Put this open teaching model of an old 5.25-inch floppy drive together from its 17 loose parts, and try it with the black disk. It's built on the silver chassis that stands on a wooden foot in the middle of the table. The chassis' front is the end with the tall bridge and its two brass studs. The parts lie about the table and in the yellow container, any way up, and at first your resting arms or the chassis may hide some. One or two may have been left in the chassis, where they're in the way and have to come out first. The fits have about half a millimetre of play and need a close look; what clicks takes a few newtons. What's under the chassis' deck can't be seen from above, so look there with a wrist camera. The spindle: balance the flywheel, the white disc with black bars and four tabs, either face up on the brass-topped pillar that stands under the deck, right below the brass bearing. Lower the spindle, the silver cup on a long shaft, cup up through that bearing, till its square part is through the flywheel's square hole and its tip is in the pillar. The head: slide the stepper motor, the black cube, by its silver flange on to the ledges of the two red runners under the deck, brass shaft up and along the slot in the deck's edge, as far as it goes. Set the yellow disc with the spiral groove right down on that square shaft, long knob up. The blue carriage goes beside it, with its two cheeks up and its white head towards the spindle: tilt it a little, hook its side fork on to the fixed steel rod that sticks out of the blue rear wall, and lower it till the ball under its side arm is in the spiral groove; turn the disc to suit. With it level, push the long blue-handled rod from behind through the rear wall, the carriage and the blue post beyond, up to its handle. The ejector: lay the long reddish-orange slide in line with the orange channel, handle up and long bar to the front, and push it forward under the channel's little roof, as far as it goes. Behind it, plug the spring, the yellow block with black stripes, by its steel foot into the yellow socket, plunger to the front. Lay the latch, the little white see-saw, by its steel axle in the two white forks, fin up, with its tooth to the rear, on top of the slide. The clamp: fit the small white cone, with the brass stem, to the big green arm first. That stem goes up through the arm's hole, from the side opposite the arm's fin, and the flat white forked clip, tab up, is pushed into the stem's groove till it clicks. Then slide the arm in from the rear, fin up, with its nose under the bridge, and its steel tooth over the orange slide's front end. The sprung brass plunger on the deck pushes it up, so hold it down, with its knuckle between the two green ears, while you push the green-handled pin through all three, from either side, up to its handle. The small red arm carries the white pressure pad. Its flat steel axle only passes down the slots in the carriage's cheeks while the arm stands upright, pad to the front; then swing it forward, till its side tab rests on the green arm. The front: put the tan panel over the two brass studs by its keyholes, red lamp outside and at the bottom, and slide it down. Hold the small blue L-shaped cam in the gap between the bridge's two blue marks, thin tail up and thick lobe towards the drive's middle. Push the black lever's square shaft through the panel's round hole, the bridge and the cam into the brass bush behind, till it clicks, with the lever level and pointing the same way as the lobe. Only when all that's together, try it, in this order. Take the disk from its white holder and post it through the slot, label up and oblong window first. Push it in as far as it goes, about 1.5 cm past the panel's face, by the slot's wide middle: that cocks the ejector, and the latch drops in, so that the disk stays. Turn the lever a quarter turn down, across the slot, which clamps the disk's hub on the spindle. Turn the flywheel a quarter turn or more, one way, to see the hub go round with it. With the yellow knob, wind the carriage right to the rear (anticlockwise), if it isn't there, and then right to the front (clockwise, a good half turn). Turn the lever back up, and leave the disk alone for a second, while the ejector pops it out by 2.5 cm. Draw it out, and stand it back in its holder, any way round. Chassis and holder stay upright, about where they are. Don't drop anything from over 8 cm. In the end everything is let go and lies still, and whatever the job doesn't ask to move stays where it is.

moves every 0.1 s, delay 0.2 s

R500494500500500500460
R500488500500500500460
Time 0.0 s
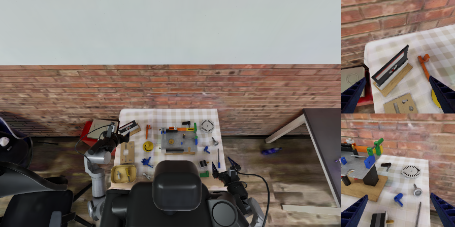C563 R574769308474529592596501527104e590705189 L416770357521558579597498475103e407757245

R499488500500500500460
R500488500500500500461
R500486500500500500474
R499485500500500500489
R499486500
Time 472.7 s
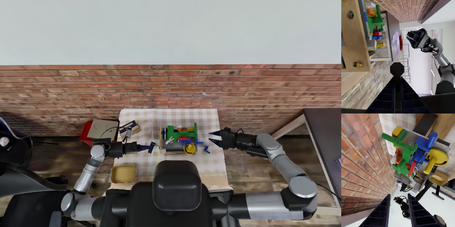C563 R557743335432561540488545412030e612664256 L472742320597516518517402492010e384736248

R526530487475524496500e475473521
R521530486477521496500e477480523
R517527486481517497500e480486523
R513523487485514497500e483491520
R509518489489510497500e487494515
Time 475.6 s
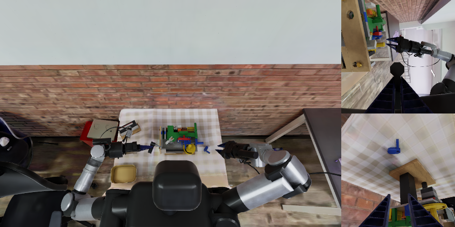C563 R573779327459586530442500419030e603661275 L472742320597516518517402492010e384736248

R502514500
R501514501
R501514501
R501514501
R501514501
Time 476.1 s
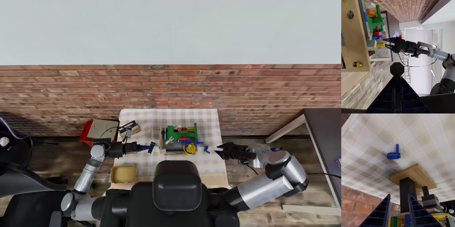C563 R573785327459586530442500419030e606666276 L472742320597516518517402492010e384736248

R501511501
R502511501
R502513502
R502514501
R502514501
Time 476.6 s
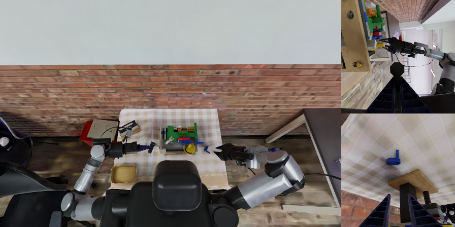C563 R573792327459586530442500419030e608672278 L472742320597516518517402492010e384736248

R502515501
R501515501
R501514501
R502511501
R502510500
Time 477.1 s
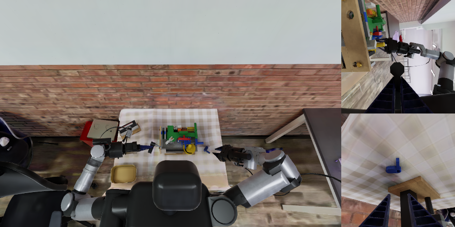C563 R573799327459586530442500419030e609678280 L472742320597516518517402492010e384736248

R501509501
R501509501
R501508501
R501508501
R501507501
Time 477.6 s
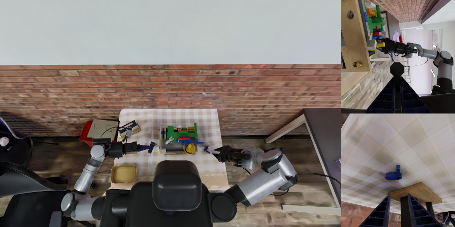C563 R573804327459586530442500419030e609683282 L472742320597516518517402492010e384736248

R501506501
R501505501
R501505501
R501505501
R500505501
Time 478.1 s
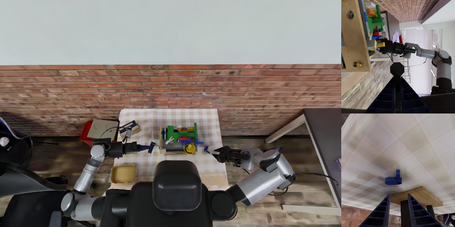C563 R573807327459586530442500419030e609686283 L472742320597516518517402492010e384736248

R500504502
R501504501
R501505501
R501505501
R501504501
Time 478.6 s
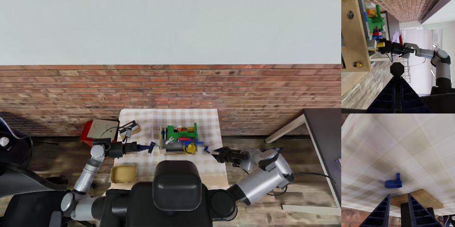C563 R573810327459586530442500419030e609688283 L472742320597516518517402492010e384736248

R501504501
R501504501
R500502502
hold
hold
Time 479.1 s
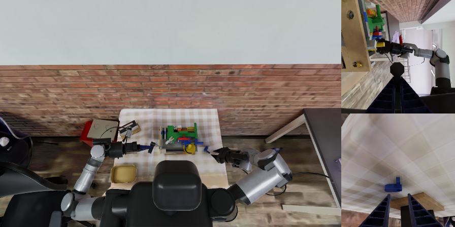C563 R573812327459586530442500419030e609690284 L472742320597516518517402492010e384736248

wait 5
R498504501
R497507502501500499500
R496508502
R497506501
R497505502500501499500
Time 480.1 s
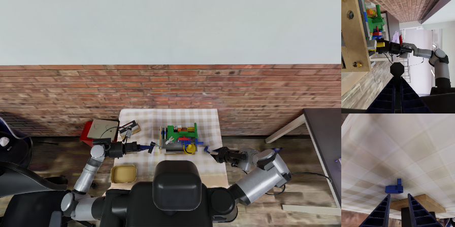C563 R572814328459586531442502419030e609692284 L472742320597516518517402492010e384736248

R498506502
R496505501
R497505501501500499500
R498505502
R498503500
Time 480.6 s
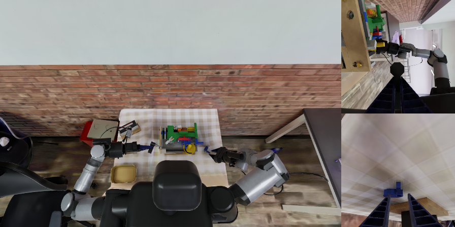C563 R571817330461586532441504419030e609695285 L472742320597516518517402492010e384736248

R499503500
R499504501
R499504501
R500503501
R500503501
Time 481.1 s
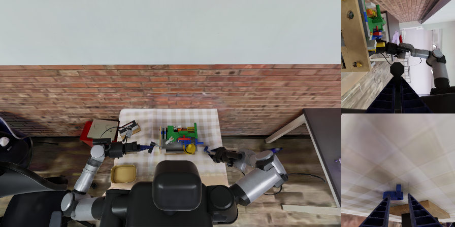C563 R570819330461586532441503419030e609697284 L472742320597516518517402492010e384736248

R499503501
R498504501
R499503501
R499503501
R499503502
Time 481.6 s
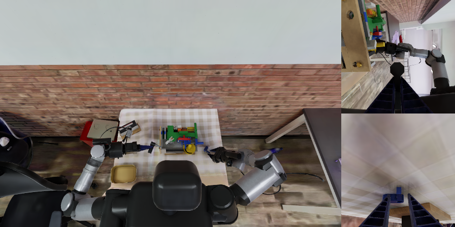C563 R569820331461586532441503419030e608698285 L472742320597516518517402492010e384736248

R498504501
R500503501
R501501500500500500469
R501500500500500500469
R500500499500500500483
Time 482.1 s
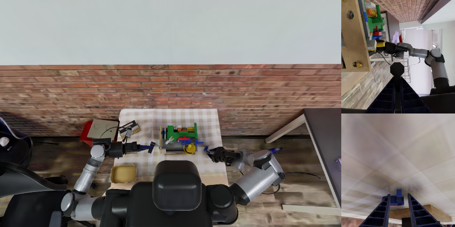C563 R568821331461586532441504419017e608699286 L472742320597516518517402492010e384736248

R500500499500500500493
R501500499500500500493
R501500500500500500493
hold
hold
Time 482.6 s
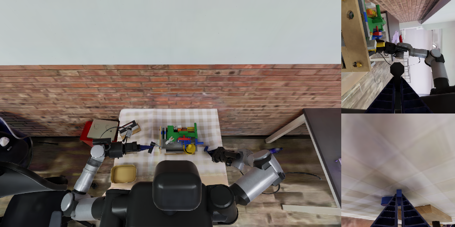C563 R568821331461586532441503419007e608699286 L472742320597516518517402492010e385736248

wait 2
R500497500 L498503505500498499491
R500493500 L496505510500496498491
R499491500 L495506513499496497491
R498491500 L495507513499496497491
R498492499 L496506512500496498491
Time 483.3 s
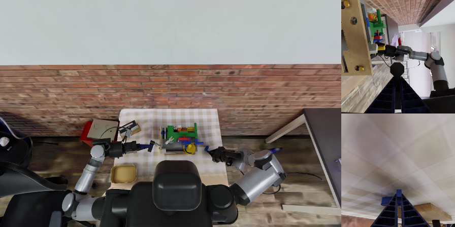C563 R569819331461586533441504419007e608698285 L471744324597513523515401493010e386738247

R498492499 L496506511500496498491
R499492499 L496507511500496498491
R499492499 L496508511499495498491
R499492499 L496509512499495498491
R498492500 L496510511499496498491
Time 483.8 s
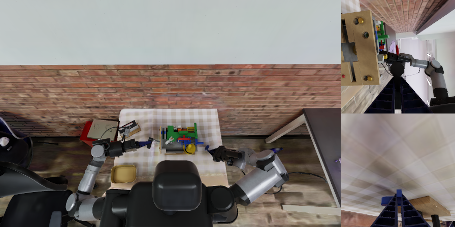C563 R569815331461586533441504419007e609694284 L469747330595509530511401494010e388741247

R498492500 L495509511499496498491
R498492499 L495508512500495497491
R499493499 L497507510500496498491
R499490499 L497508508499496498491
R499487499 L497510509499496498491
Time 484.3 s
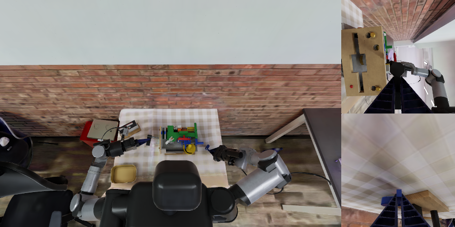C563 R569811331461586533441504419007e609690283 L466751335593505537507400496010e392745247

R498486500 L497512509498496498491
R498486500 L497512509498496498491
R498485499 L497511509499496498491
R499485499 L497511509499496498491
R498488500 L497509508499497498491
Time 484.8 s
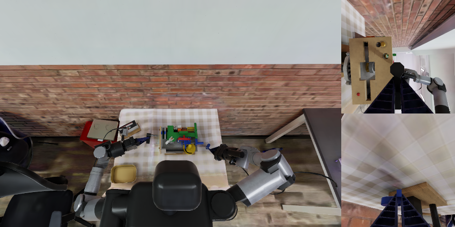C563 R569804331461586533441504419007e609684282 L464757340590502544503400498010e395748246

R498489500 L499507505499498499491
R498488499 L500505503
R498488499 L501504502500498500491
R498489499 L501504502e506505498
R498491499 L501504501500499499491
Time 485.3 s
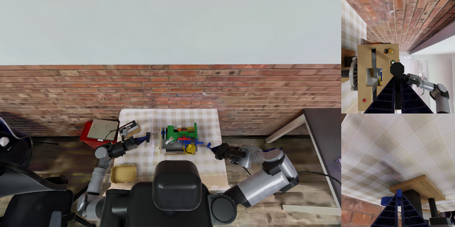C563 R569798331461586532441504419007e609678281 L463760343588501548501400500010e397750247

R498491500 L499503502
R498492500 L499503502
R498493500 L500502502499499499491
R498494499
R498494499 L500502500
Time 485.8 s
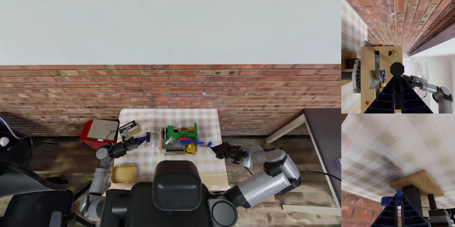C563 R569794331461586533441504419007e608675280 L463762343587500550500400500010e399752246

R498494499 L500502500
R497495499 L501502501
R497495499 L501502501
R498496499 L501501500500499500491
R498498500 L503500500
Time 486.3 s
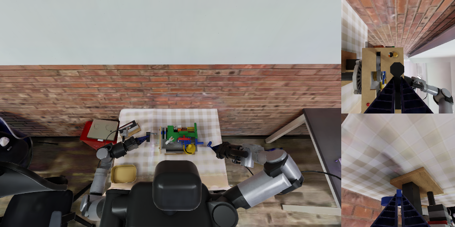C563 R569791331461586533441504419007e608672279 L463763344587500550500400501010e400752246

R498499499 L505500499
R498500499 L505501499
R498500499 L505501499
R498500499 L506500499
L506500499
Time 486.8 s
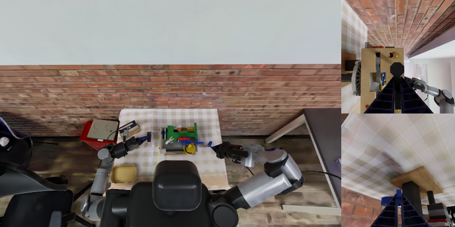C563 R569791331461586533441504419007e607672279 L465763344586500551500400501010e400753246

L504501499
hold
hold
hold
hold
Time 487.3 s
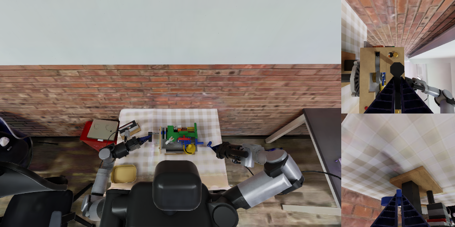C563 R569791331461586532441504419007e608671278 L466763344586500551500400501010e401753246

hold
R500498502e499499500
R501493506503498499493e501497497
R503485513508494498493e503496492
R504478517512492499493e505495486
R505471522515490498493e507496483
R506465524518488497493e508496479
R504460526521486497493e509498476
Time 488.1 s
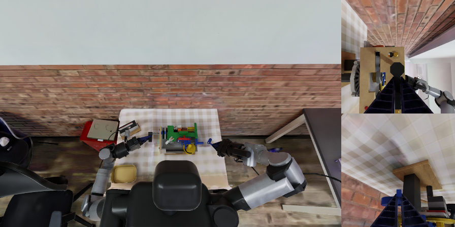C563 R569782337458581540452517414007e610670273 L466763344586500551500400501010e401753246

R504458524523485496493e510502474
R502456521525483495493e511506472
R499456517526481494493e511511472
R495458515527480493493e511517474
R491461512528480492493e511523477
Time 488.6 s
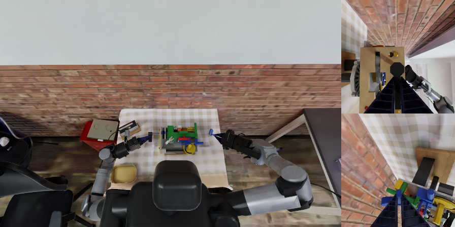C563 R569761347447563556483557420007e615673261 L466763344586500551500400501010e401753246

R486465509529479492493e510529481
R481470506530478492493e509536486
R475475505530477492493e507540494
R470481503529477491493e504541502
R464485503530476490493e500542510
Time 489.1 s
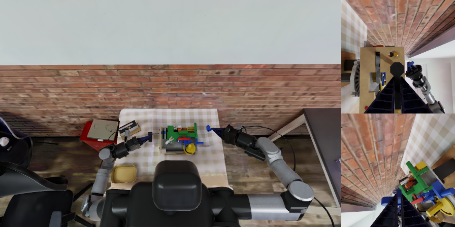C563 R559745350429540558521590462007e619688254 L466763344586500551500400501010e401753246

R458489503530475490493e496542518
R453492503530475490493e492539526
R450495503529475489493e488535532
R447497502529475489493e484531537
R446497502529475489493e480525540
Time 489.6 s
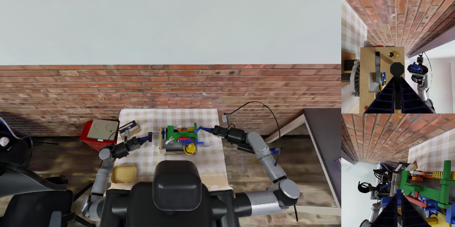C563 R536741349412529538541586530008e616708263 L466763344586500551500400501010e401753246

R445498501528476488493e477519542
R446497501527477488493e474513543
R448498500526477488493e472508542
R453498500524479488493e471503540
R457498500523480489493e471499536
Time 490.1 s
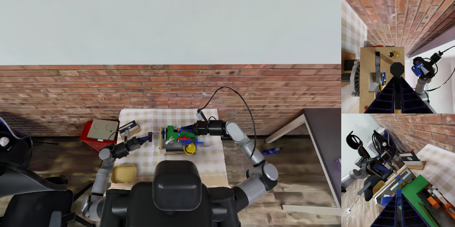C563 R508741348407535513530547583008e605718283 L466763344586500551500400501010e401753246

R461497500521482490493e472496531
R467498501518485491493e474494526
R473498500516487492493e478493521
R479499500513490493493e482494517
R484498500509493495493e486495512
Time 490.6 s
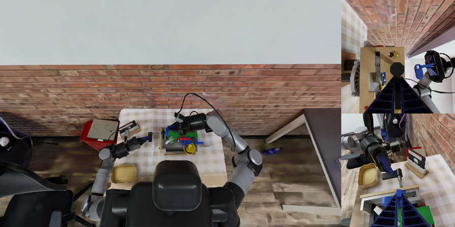C563 R490741348413549501505508600008e591718298 L466763344586500551500400501010e401753246

R491499501505496497493e491497507
R497499501e496498503
hold
hold
hold
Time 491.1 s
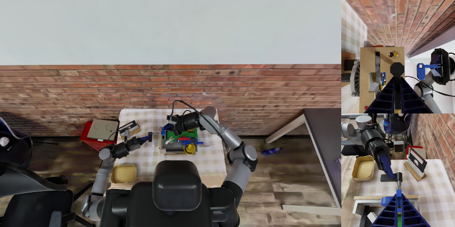C563 R485740347416554499499499600008e587717301 L466763344586500551500400501010e401753246

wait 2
R500504501
R500507501
R500508500
R500508500
R499507500
R499506500
R500505500
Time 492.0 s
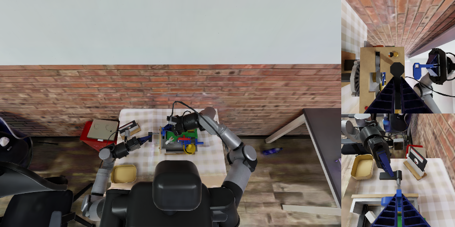C563 R485744348416554499499499600008e587718301 L466763344586500551500400501010e401753246

R500506500
R500506500
R500506500
R500506501
R499504500
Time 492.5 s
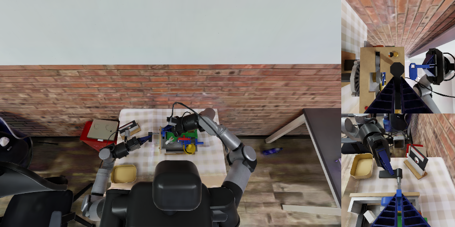C563 R486746347416554499499499600008e587719301 L466763344586500551500400501010e401753246

R499504500
R500505500
R500506500
R500506500
R499504500
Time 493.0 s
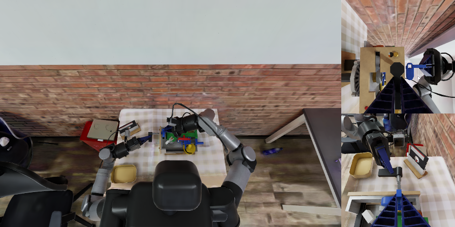C563 R486748348416554499499499600008e586720300 L466763344586500551500400501010e401753246

R500502500
hold
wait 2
R499502501500501504493
R499502501500501508493
R499502500500501505493
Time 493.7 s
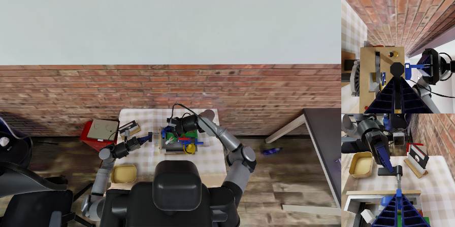C563 R485749348415552500499499600008e587721300 L466763344586500551500400501010e401753246

hold
hold
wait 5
R500500499
R501501499
R501502500
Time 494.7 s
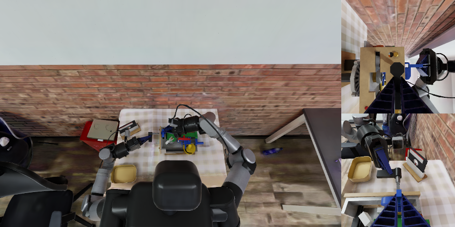C563 R485750348412548501500499600008e587724298 L466763344586500551500400501010e401753246

R501503501
R501504501
R501505500
R500504500
R500503500
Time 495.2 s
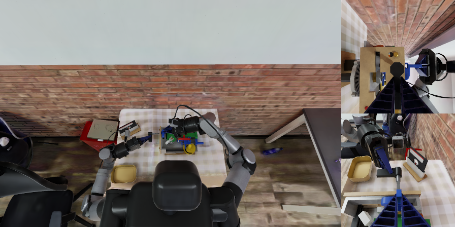C563 R485751348412548501500498600008e587724297 L466763344586500551500400501010e401753246

hold
hold
R500503500
R500505500
R500504500
R500504500
